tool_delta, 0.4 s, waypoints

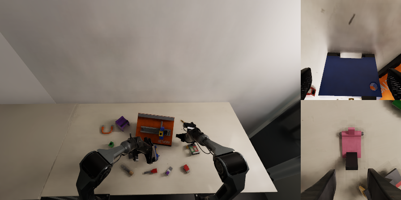R 273 871 417, 6 95 30, 98 1 -21, 41. L 36 873 324, 49 87 8, -19 2 98, 97. Camera 926, 2 74 67, 100 -2 0

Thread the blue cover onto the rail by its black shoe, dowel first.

R500500500500500500499 L494502516499499503501
